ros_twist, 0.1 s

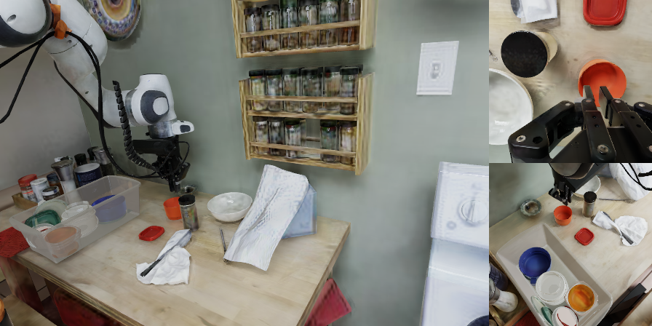R 572 89 108, -2 -2 -100, -11 99 -2, 14. Camera -62 -609 514, 78 52 -35, 53 -85 -9

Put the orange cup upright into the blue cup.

twist: {linear: {x: 0.019, y: -0.025, z: -0.008}, angular: {x: -0.02, y: -0.03, z: 0.04}}
gripper: {position: 0.015}
